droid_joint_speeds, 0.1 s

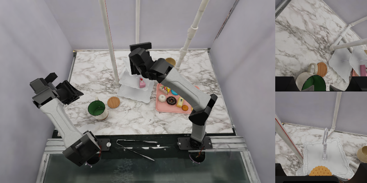R joints 54 108 125 -57 32 26, 335 31 321, 81 21 -54, 24 -97 -3, 47. L joints 40 61 69 -70 38 -2, 210 344 243, 68 -23 -69, 31 -77 56, 32. Camera -167 42 961, 49 -1 -87, -1 -100 0

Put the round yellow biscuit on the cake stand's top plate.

[-0.04, 0.12, -0.11, 0.19, -0.03, -0.03, 0.44, 0.00, 0.00, 0.00, 0.00, 0.00, 0.00, 0.56]
